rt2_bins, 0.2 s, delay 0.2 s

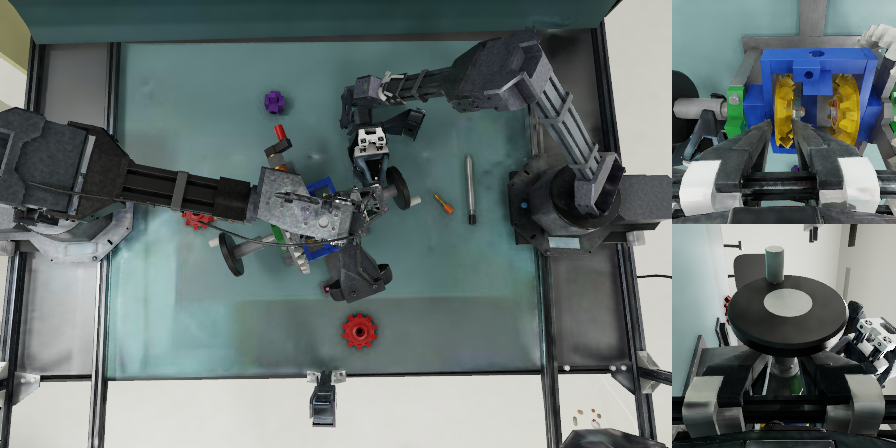R 10 -95 90, -98 -13 14, 14 1 99, 23. L -32 -23 128, 22 -1 -98, -34 94 -9, 19. Camera -161 -10 797, 16 -2 -99, -2 -100 2

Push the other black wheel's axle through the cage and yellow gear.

0 126 132 128 128 128 128 186 128 128 128 128 128 128 178
